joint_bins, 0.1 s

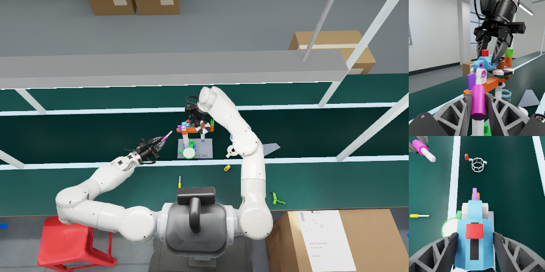R joints 12 -85 -26 -38 60 22 69, 562 40 308, -1 47 -88, 100 0 -1, 38. L joints -6 -13 42 -102 -80 -33 -21, 472 188 294, 64 -77 -7, -77 -64 0, 13. Camera -152 -30 1395, 50 0 -86, -2 -100 -1

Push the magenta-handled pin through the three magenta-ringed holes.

128 128 128 128 128 128 128 0 128 128 128 128 128 128 128 0
